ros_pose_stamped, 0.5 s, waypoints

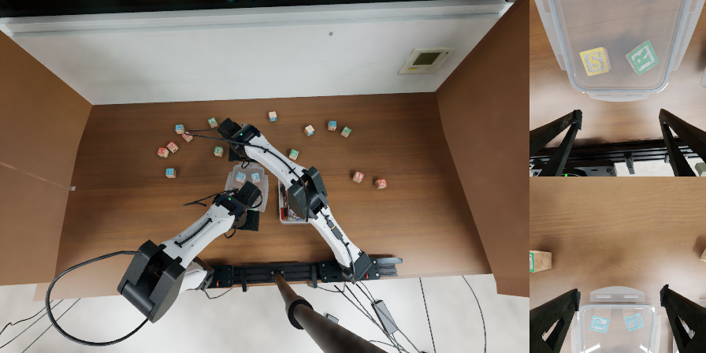R 432 80 69, 27 -4 -96, -14 -99 0, 95. L 175 115 66, 4 -1 -100, -13 -99 1, 95. Camera 15 41 918, 36 -2 -93, -5 -100 0
right_pose: {position: {x: 0.4316, y: 0.0802, z: 0.0694}, orientation: {x: 0.988, y: -0.067, z: 0.137, w: 0.011}}
right_gripper: {position: 0.0950}
left_pose: {position: {x: 0.1749, y: 0.1149, z: 0.0656}, orientation: {x: 0.998, y: -0.064, z: 0.019, w: 0.005}}
left_gripper: {position: 0.0951}

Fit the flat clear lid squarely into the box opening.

right_pose: {position: {x: 0.4328, y: 0.0803, z: 0.0582}, orientation: {x: 0.988, y: -0.068, z: 0.138, w: 0.009}}
right_gripper: {position: 0.0956}
left_pose: {position: {x: 0.1667, y: 0.1173, z: 0.0328}, orientation: {x: 0.998, y: -0.068, z: 0.010, w: 0.001}}
left_gripper: {position: 0.0955}
